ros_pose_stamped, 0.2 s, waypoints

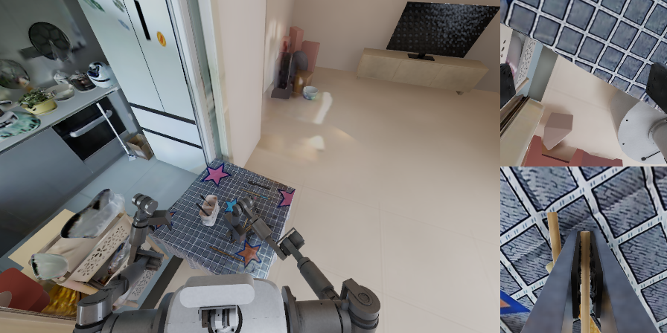R 457 28 18, -9 13 -99, 81 59 0, 5. L 478 435 161, 0 0 -100, -1 -100 0, 94. Camera -47 -66 1257, 67 -3 -74, -5 -100 -1
right_pose: {position: {x: 0.4569, y: 0.0277, z: 0.0179}, orientation: {x: -0.452, y: -0.888, z: -0.039, w: 0.073}}
right_gripper: {position: 0.0047}
left_pose: {position: {x: 0.4775, y: 0.4350, z: 0.1605}, orientation: {x: 1.000, y: -0.003, z: 0.001, w: 0.002}}
left_gripper: {position: 0.0940}

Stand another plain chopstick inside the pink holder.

right_pose: {position: {x: 0.4570, y: 0.0277, z: 0.0321}, orientation: {x: -0.453, y: -0.888, z: -0.040, w: 0.073}}
right_gripper: {position: 0.0000}
left_pose: {position: {x: 0.4776, y: 0.4349, z: 0.1607}, orientation: {x: 1.000, y: -0.004, z: 0.002, w: 0.002}}
